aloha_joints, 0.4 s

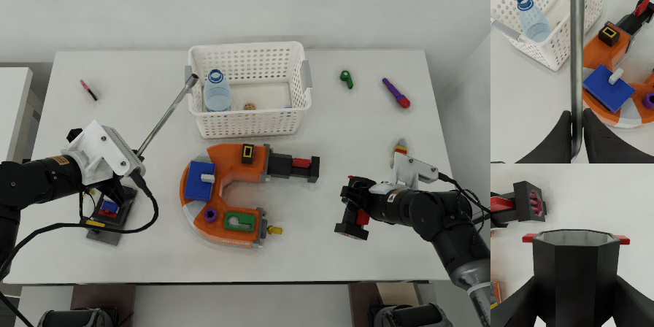R joints 9 62 -39 12 50 20, 221 -225 137, 35 19 -92, -26 -92 -29, 50. L joints 1 62 -56 -38 60 64, 262 185 255, 50 -49 -71, -77 -63 -11, 8. Camera 2 5 856, 39 -1 -92, -1 -100 1
[0.009, 1.077, -0.983, -0.656, 1.052, 1.115, 0.09, 0.154, 1.075, -0.682, 0.209, 0.869, 0.341, 0.56]

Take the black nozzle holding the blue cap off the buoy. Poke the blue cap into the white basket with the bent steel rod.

[0.124, 1.408, -1.158, -0.384, 1.023, 1.389, 0.00, 0.172, 1.249, -0.489, -0.051, 0.710, 0.461, 0.41]
